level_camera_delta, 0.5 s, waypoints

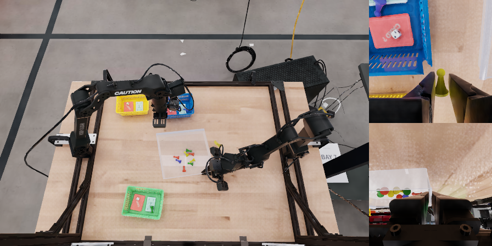R 79 1003 218, -77 63 -12, 13 -2 -99, 2. L -109 950 467, -1 100 -1, 1 -1 -100, 9. Camera 1036, -1 91 41, 100 1 0

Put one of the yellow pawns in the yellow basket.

R500500500500500500498 L390488584500462500491
